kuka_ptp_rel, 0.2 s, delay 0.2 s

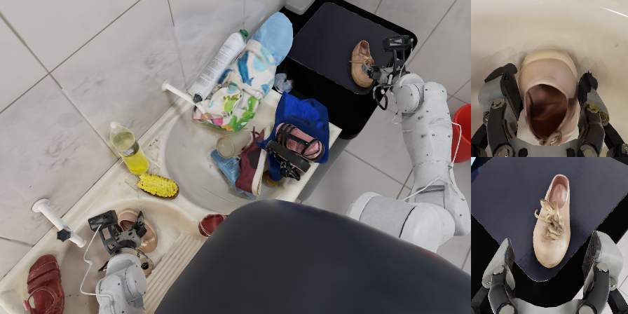R joints -117 -52 159 -78 -39 -10 34, 179 -854 84, 61 -64 -47, -73 -68 -4, 87. L joints 52 -75 -39 -70 47 3 -23, 545 0 -62, 64 -53 -56, -54 -83 16, 66. Camera 152 -14 892, 24 -34 -91, -81 -58 0

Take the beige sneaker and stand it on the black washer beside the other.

R: PTP_REL {A1 -0.35, A2 -3.63, A3 -0.81, A4 -6.24, A5 -1.55, A6 2.01, A7 -1.42}
R: GRIP(88.1)
L: PTP_REL {A1 -0.03, A2 1.92, A3 -0.27, A4 -6.26, A5 -0.28, A6 2.09, A7 -4.35}
L: GRIP(25.0)
